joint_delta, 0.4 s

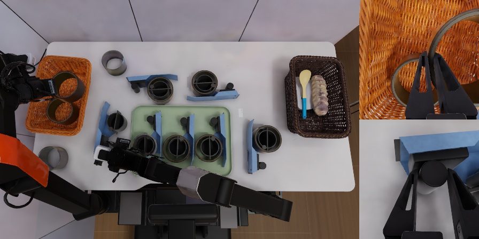R joints 73 142 -109 0 -7 -9, 205 271 45, 34 76 -55, 94 -30 16, 28. L joints 18 110 -105 55 -5 9, 400 443 145, 44 5 -90, 12 -99 0, 6. Camera 145 4 847, 20 1 -98, 1 -100 -1

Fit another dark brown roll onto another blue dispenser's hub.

R500500500500500500472 L434393639457492522494
